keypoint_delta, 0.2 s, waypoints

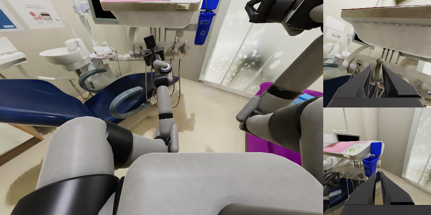R 306 -22 469, -25 -8 96, 97 0 25, 11. L -62 125 584, -30 -38 87, 94 -27 21, 27. Base. Camera 1017, 0 72 70, 100 0 0

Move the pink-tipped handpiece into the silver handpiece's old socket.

R500500500495500499504500501 L512510479506498500497500500 B500500500
